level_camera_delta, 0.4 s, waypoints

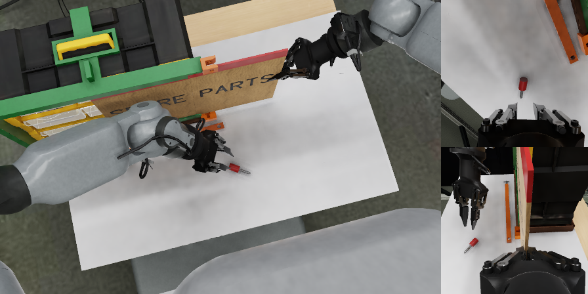R 110 1026 377, -69 70 -16, -23 -1 97, 4. L 20 1112 205, 50 86 -7, 23 -6 97, 29. Camera 1197, 0 98 21, 100 0 0

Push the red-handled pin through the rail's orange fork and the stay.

R491499500501498500496 L502523500501509507502
